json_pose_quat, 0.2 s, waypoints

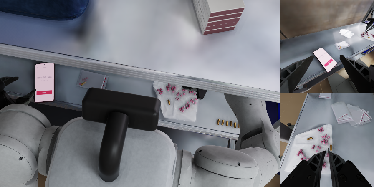R 397 -134 27, -5 51 -86, 100 8 -1, 12. L 254 399 139, 74 -33 -59, -41 -91 0, 82. Camera -87 -63 1232, 33 6 -94, 19 -98 0
{"right": {"position": [0.397, -0.134, 0.027], "rotation": [0.200, -0.656, -0.706, -0.177], "gripper": 0.012}, "left": {"position": [0.254, 0.399, 0.139], "rotation": [0.095, 0.872, -0.185, 0.443], "gripper": 0.082}}

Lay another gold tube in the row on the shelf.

{"right": {"position": [0.405, -0.128, 0.024], "rotation": [0.217, -0.642, -0.710, -0.193]}}
